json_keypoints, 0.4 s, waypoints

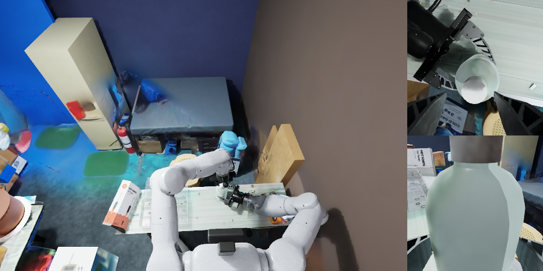R 428 -53 70, 48 84 -26, 87 -49 0, 70. L 429 -54 185, -1 -12 -99, -18 98 -11, 48. Camera -84 77 1257, 63 -2 -78, -4 -100 0
{"right": {"points": [370.7, -153.3, 100.9, 389.0, -30.4, 70.0, 466.9, -74.7, 69.9]}, "left": {"points": [430.3, -40.7, 304.0, 423.2, -21.2, 181.0, 435.7, -87.8, 188.6]}}

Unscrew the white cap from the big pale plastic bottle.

{"right": {"points": [372.2, -154.3, 100.1, 397.5, -34.9, 69.7, 462.9, -72.5, 69.7]}, "left": {"points": [430.1, -54.5, 295.7, 430.3, -22.2, 175.3, 428.5, -89.6, 176.1]}}
